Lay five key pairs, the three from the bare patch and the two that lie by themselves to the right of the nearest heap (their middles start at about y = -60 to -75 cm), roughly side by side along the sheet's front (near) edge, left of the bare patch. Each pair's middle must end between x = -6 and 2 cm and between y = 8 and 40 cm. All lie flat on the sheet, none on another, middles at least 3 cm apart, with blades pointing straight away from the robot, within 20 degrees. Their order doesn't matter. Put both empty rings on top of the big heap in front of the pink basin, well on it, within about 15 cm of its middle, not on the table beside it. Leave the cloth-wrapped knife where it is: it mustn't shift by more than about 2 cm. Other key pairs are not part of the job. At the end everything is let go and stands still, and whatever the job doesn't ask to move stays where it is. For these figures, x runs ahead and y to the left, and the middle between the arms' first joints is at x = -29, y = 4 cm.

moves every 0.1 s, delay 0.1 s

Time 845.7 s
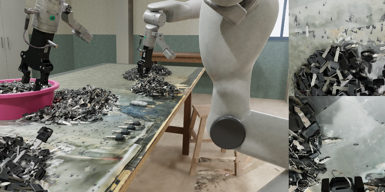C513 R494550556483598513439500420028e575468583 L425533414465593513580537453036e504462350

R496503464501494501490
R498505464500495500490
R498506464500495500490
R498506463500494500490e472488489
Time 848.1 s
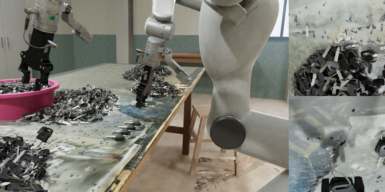C513 R493563474477597508466500406028e518458538 L425533414465593513580537453036e504462350

R500510492
R499509496
R498510497
R499510497
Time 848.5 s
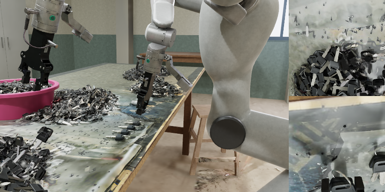C513 R494567471477597508467500406028e516461534 L425533414465593513580537453036e504462350

R499508497
R499507498
R499507498
R498506499
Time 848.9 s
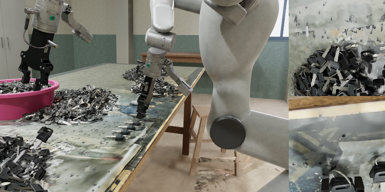C513 R494571471478597508467500406028e515463533 L425533414465593513580537453036e504462350

R498506499
R498505499e499510501
R499503499500500500514e499509502
R499501498499501500507
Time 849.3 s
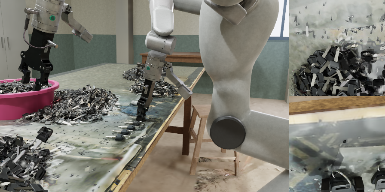C513 R494573471477597508467500406029e515465533 L425533414465593513580537453036e504462350

R498500499
R498500499
R498500499
hold
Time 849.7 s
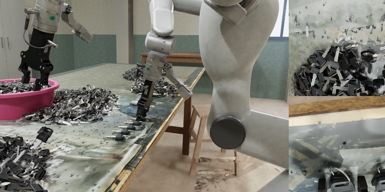C513 R494573471477597508466500406035e515466534 L425533414465593513580537453036e504462350

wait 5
R500491499
R500482498
R499475496499499499500
R498471493497499497500
R497471490494500496500
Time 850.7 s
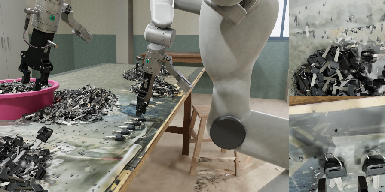C513 R494566469479598506467499406035e516463535 L425533414465593513580537453036e504462350

R496472487492500495500
R495474485492500494500
R494475483491500495500
R494476481491500495500e503490502
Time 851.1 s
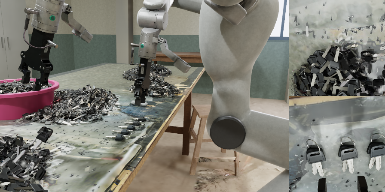C513 R493555462487599495467491406035e518461539 L425533414465593513580537453036e504462350

R495478480492499494500e502489498
R493480481495499497500
R495483481497500499500
R498491489
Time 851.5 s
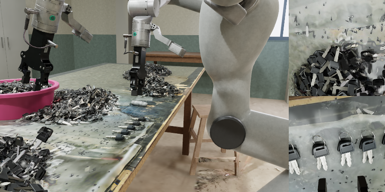C513 R491547454494599484466483407035e518459539 L425533414465593513580537453036e504462350

R500497497
hold
hold
hold
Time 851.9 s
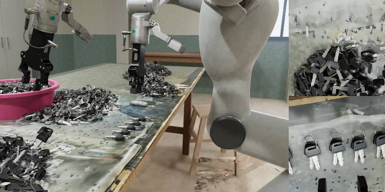C513 R490545452494598483466482408035e518458537 L425533414465593513580537453036e504462350

hold
hold
hold
hold
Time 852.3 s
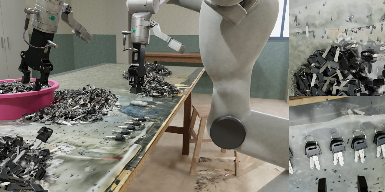C513 R490545452494598484467483407035e518458537 L425533414465593513580537453036e504462350

hold
hold
hold
hold
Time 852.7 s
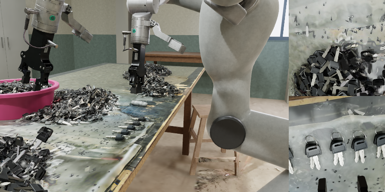C513 R490545452494598484467483407035e518458537 L425533414465593513580537453036e504462350

hold
hold
hold
hold
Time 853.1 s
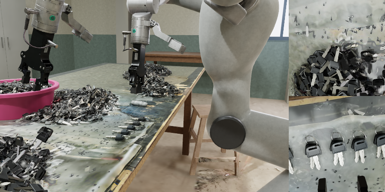C513 R490545452494598484467483407035e518458537 L425533414465593513580537453036e504462350

done
